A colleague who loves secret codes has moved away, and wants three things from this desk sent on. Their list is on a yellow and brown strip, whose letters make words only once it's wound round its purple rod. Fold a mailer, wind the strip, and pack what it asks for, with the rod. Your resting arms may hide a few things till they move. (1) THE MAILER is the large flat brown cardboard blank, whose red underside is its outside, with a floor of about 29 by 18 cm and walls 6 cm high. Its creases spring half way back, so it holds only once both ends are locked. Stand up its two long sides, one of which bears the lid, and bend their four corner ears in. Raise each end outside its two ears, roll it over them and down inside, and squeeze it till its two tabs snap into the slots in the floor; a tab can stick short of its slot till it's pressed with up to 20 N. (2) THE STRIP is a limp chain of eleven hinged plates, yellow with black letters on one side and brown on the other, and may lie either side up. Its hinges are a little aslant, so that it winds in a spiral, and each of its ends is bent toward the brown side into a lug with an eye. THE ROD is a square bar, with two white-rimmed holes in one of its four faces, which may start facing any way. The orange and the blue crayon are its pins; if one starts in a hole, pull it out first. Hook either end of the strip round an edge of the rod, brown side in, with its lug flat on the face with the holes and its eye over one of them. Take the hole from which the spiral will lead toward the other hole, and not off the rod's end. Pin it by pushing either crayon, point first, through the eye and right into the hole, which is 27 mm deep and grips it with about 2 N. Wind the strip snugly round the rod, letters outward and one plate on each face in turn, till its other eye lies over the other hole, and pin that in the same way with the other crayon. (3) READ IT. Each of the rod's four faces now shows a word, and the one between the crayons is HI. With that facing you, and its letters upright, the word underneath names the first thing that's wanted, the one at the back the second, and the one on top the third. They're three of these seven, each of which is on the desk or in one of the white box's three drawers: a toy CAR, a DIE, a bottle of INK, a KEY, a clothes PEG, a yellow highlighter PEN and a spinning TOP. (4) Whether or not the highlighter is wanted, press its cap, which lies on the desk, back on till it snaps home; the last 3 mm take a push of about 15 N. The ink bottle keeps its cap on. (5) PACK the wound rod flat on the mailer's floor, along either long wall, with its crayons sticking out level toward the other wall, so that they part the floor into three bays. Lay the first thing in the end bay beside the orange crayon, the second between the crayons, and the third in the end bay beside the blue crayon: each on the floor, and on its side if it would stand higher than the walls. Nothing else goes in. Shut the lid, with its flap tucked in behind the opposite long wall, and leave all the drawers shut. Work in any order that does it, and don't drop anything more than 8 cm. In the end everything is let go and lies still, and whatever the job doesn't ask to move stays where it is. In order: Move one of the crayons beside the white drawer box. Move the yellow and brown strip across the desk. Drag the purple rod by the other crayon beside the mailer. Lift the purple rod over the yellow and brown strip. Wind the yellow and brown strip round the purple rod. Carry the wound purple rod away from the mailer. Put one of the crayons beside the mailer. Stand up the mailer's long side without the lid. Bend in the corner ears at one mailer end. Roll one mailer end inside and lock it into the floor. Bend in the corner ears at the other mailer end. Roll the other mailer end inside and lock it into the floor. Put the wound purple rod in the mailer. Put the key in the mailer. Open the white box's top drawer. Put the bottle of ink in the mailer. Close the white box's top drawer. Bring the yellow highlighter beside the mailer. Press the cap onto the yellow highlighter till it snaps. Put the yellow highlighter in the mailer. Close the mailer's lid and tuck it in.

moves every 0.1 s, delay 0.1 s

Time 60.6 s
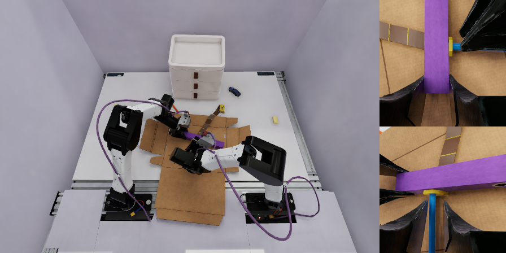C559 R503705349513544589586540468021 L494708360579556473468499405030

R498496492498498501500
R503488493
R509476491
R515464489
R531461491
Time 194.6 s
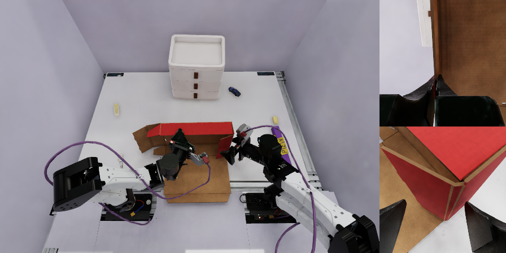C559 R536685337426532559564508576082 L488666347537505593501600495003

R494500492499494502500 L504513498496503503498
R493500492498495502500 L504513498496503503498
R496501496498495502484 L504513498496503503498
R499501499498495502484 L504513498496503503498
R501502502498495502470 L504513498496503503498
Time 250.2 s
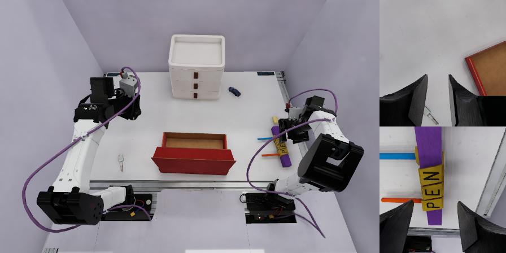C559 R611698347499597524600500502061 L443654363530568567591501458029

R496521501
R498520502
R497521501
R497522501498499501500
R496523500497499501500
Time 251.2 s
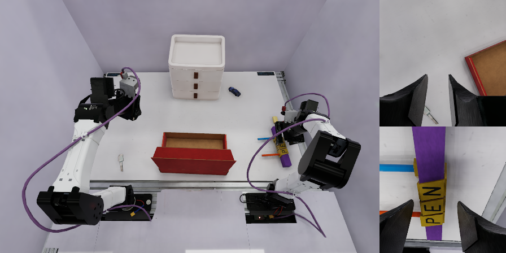C559 R611704348500597526600499504061 L443654362530568567591500458029

R496514497497499501500
R496513496497499501500
R496513496497499501500
R497513496496499502500
R497511496497499501460
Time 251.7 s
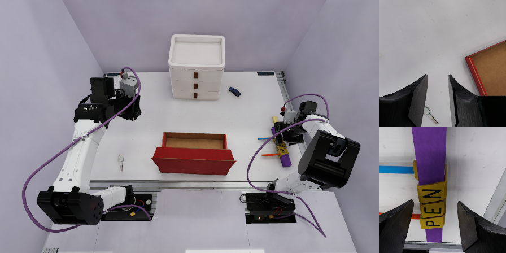C559 R611705348499597526600500504061 L443654362530568567591501458029

R498507498498500501460
R499502499500500500460
R500500500500500500465
R500500500500500500465
R500500500500500500465
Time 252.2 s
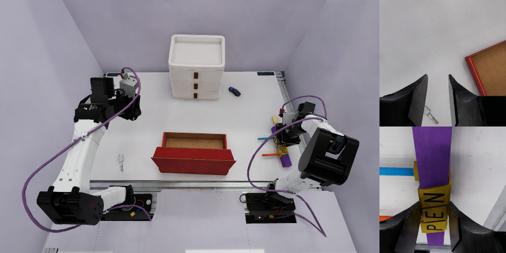C559 R610707347498597523600501504036 L443654362530568567591501458029

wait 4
R500480500
R500460500
R491442501500495500490
R483426504502490499490
R460436502502480499490
R440454496500472500490
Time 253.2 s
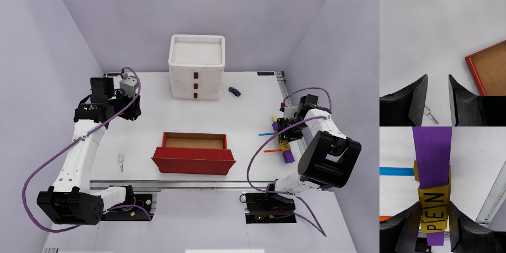C559 R607695350498597524600500509036 L443654362530568567591501458029

R427475491498466501490
R425484491497464501490
R428487494499464501490
R429487496500464501490
R429487499502465501490
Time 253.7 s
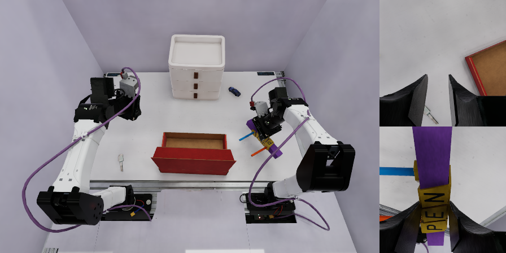C559 R579689349488598518586501552036 L443654362530568567591501458029

R428486502502466502490
R427487505502467502490
R427489506501468502490
R427490505500470502490
R427489504500472503490
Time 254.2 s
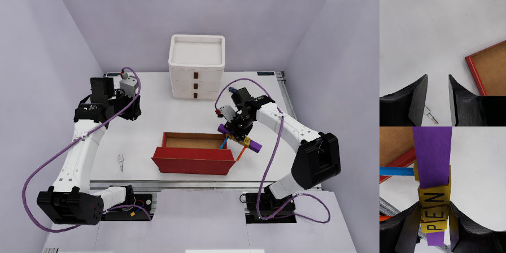C559 R550689349482598512554500584036 L443654362530568567591501458029

R427488504500474503490
R427488503500475503490
R427489502500476502490
R427490502500478502490
R436491501499481502490
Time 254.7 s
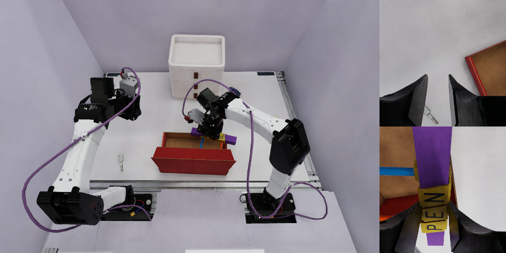C559 R520688351477597505523500597036 L443654362530568567591501458029

R445493500499484501490
R465495499498489501490
R479497498498492501490
R492496497498495501490
R497492499499497501490
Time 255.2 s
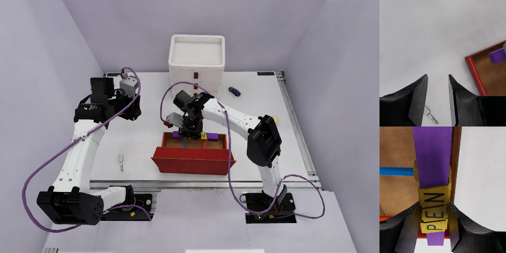C559 R501691351477597501507500600036 L443654362530568567591501458029

R497490500499497502490
R497490500
R497489500
R497489500
R497491500
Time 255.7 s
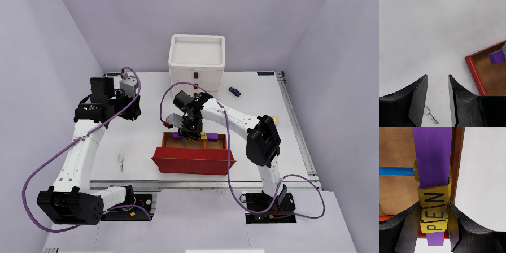C559 R501690351477597500505501600036 L443654362530568567591501458029

R499495499
hold
hold
hold
hold
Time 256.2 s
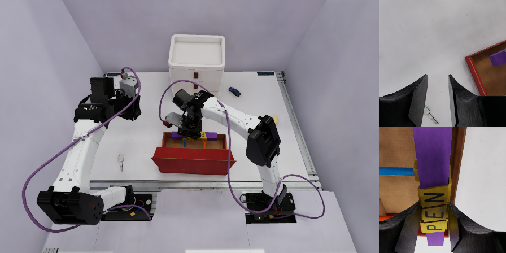C559 R501689350475597499503502600036 L443654362530568567591501458029

R500500502
R500500502
hold
R500504500
R500508499
R500518498501501499490
R501528497
R502535496
R500536498
R498532500502502500490
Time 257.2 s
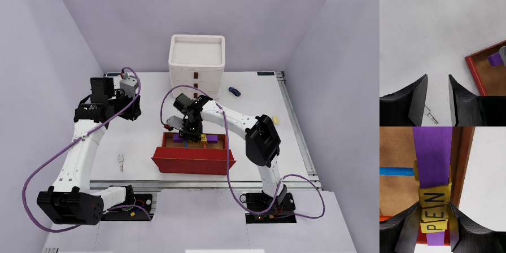C559 R502697349477597498503503600036 L443654362530568567591501458029

R496529501
R497524501
R498520499
R499518498
R500518498
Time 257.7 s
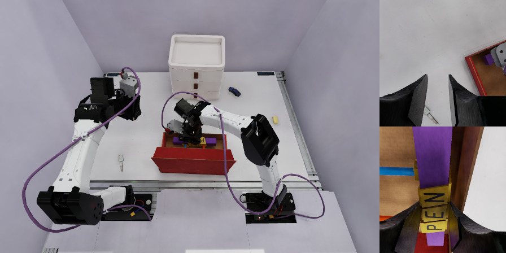C559 R501703350475597499503502600036 L443654362530568567591501458029

R501516497
R502514497500502497490
R502511496500502497514
R502509494500502498509
R502507495501501498509
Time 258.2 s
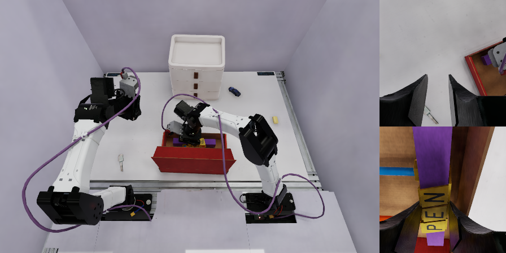C559 R500706350476597498503502600045 L443654362530568567591501458029

R503507496
R504507496
R504507496
R504506496
R504506496
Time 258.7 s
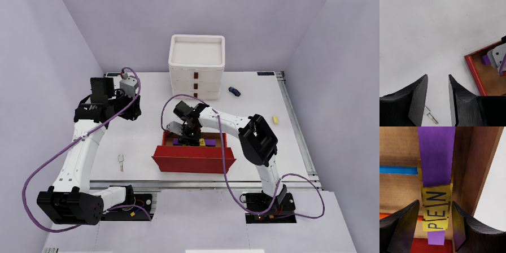C559 R500706350475597499503502600045 L443654362530568567591501458029

R504505497
R503502499
hold
R501497500
R500496500
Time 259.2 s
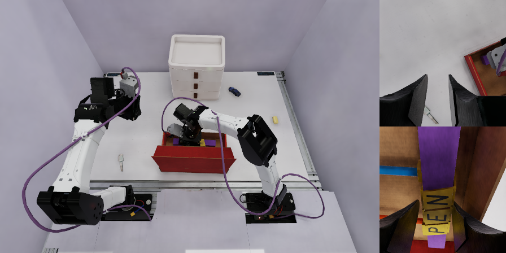C559 R501708349478597499504502600045 L443654362530568567591501458029

R500496500
R500497500
R500497500
R500497500
R500497500
R500497500
R500497500
R500497500
R500498500
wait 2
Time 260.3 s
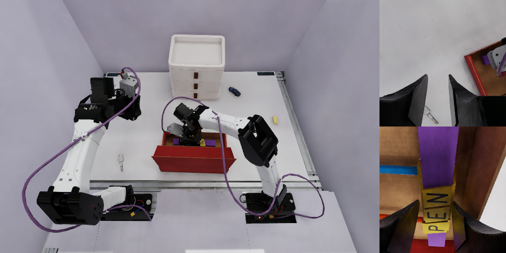C559 R501707349477597500504501600045 L443654362530568567591501458029

hold
hold
R500483501 L493506494496497500527
R501465503 L487513489492494501527
R500446504 L472528476484486501520
R498431506 L459541465477479502500
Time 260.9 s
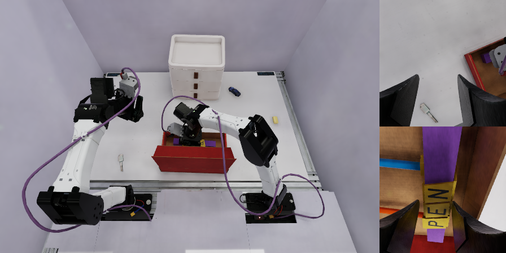C559 R501702349478598499504502600045 L441656361528571565592500461056

R518434507502508506500 L449552456472472502500
R540443507502515509500 L448553451470469502500
R561456507502522512500 L449553449470467502500
R568462513503527515500 L450552449470466501500
R562469517505529517500 L453557452469467501500
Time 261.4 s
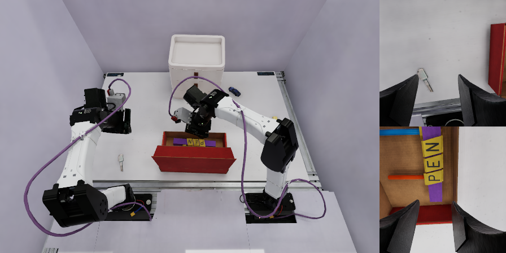C559 R516679351469595509521497598045 L422675346506590544600495496056

R554472520506529519500 L457562455468468500500
R550473521507529519500 L470562466471476500500
R551472523508530519500 L482559475474483501500
R552471523510530519500 L491543487483490502500
R553470523511530518500 L493530495489493503500
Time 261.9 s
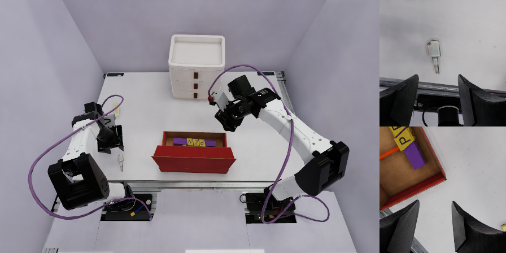C559 R539669355461587530554495584045 L412695334499599511597498523056

R554470524512530518500 L495514499495495503500
R554470525512530517500 L496506501498497502500
R549474524512527515500 L498502499499497501500
R543476523511524513500 L499501498
R529483520509517511500 L500501497
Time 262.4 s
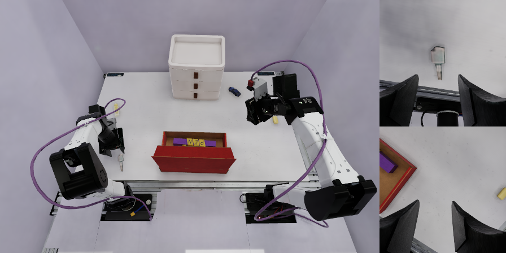C559 R563657360465574558583497555045 L411700334497600506596501527056

R519487518507512509500 L500501497
R508494516505506506500 L500501497
R503497514504503504500 L500501497
R501498513503501503500 L500501497
R501498512503501503500 L501501497
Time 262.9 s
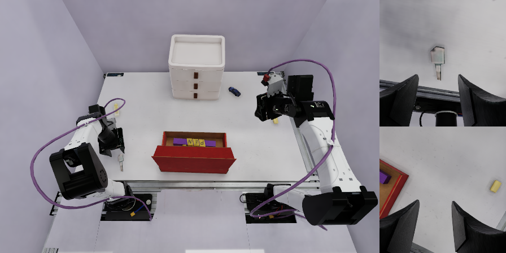C559 R569654362469569566590499544045 L411700334497600506596501529056

R501498512503501503500 L501501497
R501498512503501503500 L501501497
R501499511502500502500 L501501497
R500501508 L501501498
R499503505
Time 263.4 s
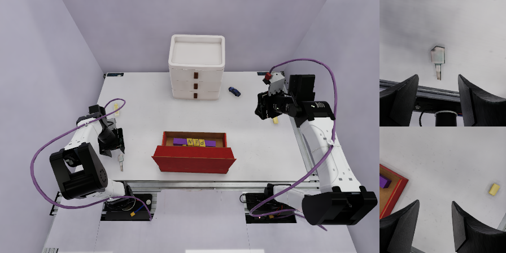C559 R569652364468566568590500543045 L411701333497600506596501529056

R499503503
hold
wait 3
L498506499
L497513499
L497519499
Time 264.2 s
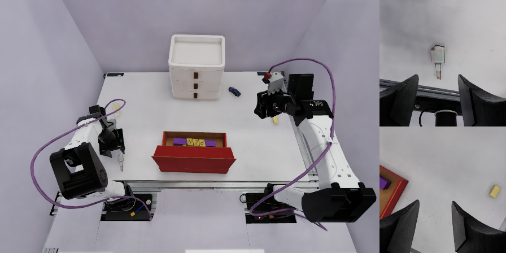C559 R569653365467566567590501543045 L412702332498600503596501529056

L496519503
L494516507504501502500
L493512510505501502500
L493508510505501502500
L493507510504501502500
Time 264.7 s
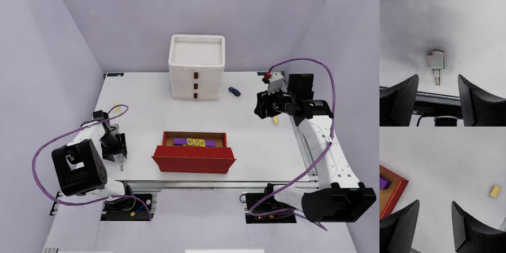C559 R569653365467566567590501543045 L412708330499600501596501529056

L494508508504501502500
L494507507504501502500
L495506506504501502500
L494504508504501502500
L494503508504501502500
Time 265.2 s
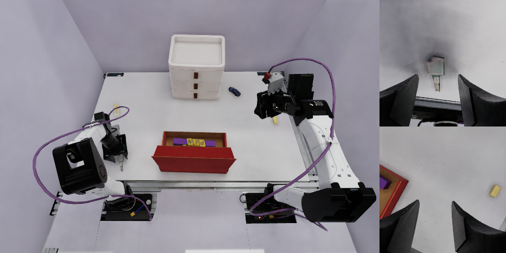C559 R569654364467566567590501543045 L412710330498600502596501529056

L494503508503501501500
L495504507503501501500
L495503507503501501500
L495502507503501501500
L494501506503501501500
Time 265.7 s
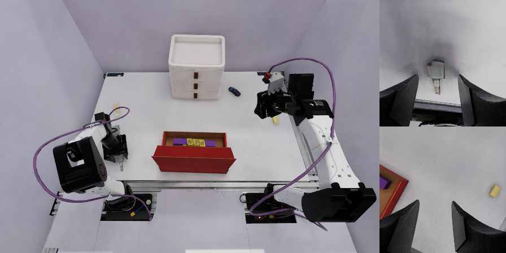C559 R569653365467566567590501543045 L412711331498600502596501529056

L495501506503501501460
L495500506503501502460
L494500506503501502460
L495500505503501501476
L495500505503501501477
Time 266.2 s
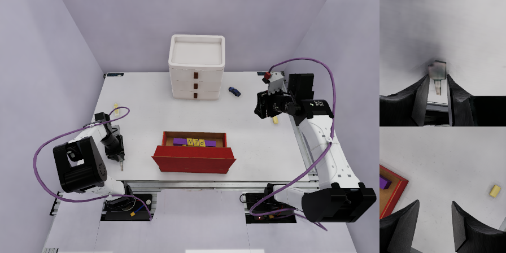C559 R569653365467566567590501543045 L412712331498600502596501529024

L496500505503501501477
L497500506503501501490
L497500505
L497500505
L497500505
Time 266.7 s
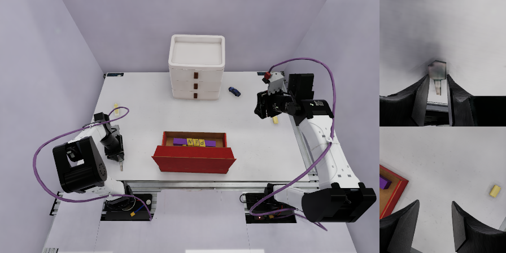C559 R569653365467566567590501543045 L411712331498600503596501528024

L498500505
L498500505
L498500505
L498500505
L498486505
L498472505
L499450506502494500490
L502429505502488498490
L522427499500491495490
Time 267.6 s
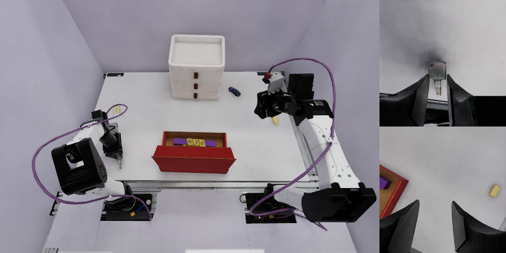C559 R569653365467566567590501543045 L409703336496600508596501529024

L543436489496496492490
L568458481492505490490
L582472482490511489490
L585483483491513489490
L582486486492512490490
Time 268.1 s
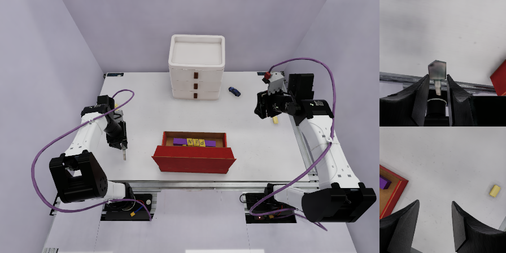C559 R569653365467566567590501543045 L425689337500600508598498520024

L579487490492511491490
L578488492492510492490
L578491493491508493490
L577493491490506494490
L577492492490503494490
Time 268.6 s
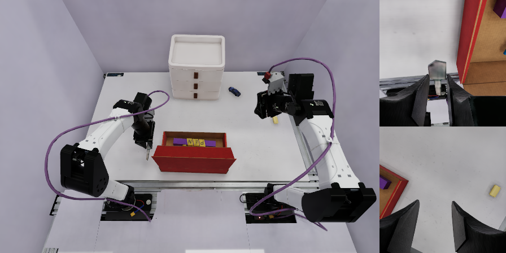C559 R569653365467566567590501543045 L454688337508600503600492496024

L577491493490501495490
L576491492489499496490
L576492491488497497490
L574492489488495497490
L573492488487494498490
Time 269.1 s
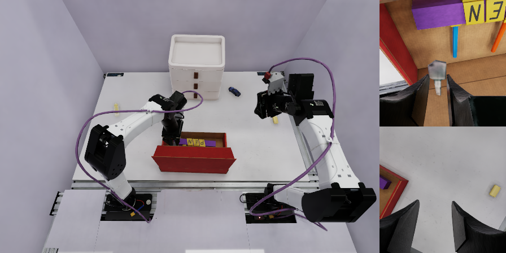C559 R569653365467566567590501543045 L486689339514599496598486487024

L549499486489493500490
L526507485490493501490
L505510483491493502490
L499509487493494501490
L500505488494495501490
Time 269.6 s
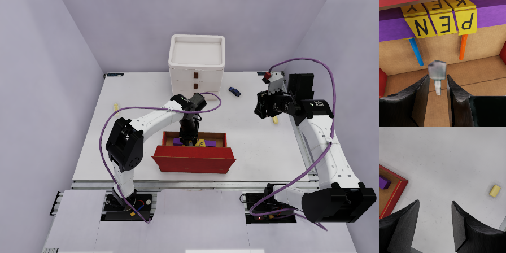C559 R569653365467566567590501543045 L498692338514599491598485489024

L501501490494496500490
L501498491495496500490
L501497490494496501490
L500497490494496501490
L499497489494496501490
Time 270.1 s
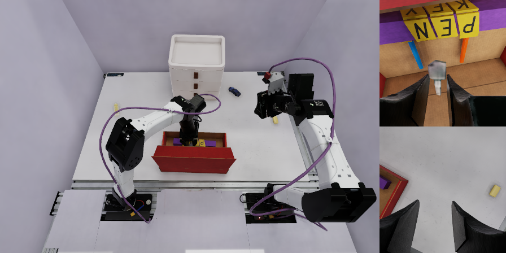C559 R569653365467566567590501543045 L499693338515599492598484490024

L499497490494497501490
L498498491495498502490
L498498493497499502490
L499499496
hold
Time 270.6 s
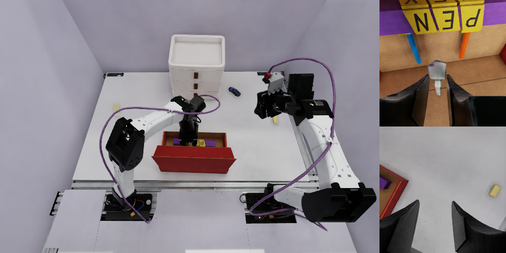C559 R569653365467566567590501543045 L498693335514598487599485494024

hold
L502499501
L502499501
L502499502
L501499502
L501499502
hold
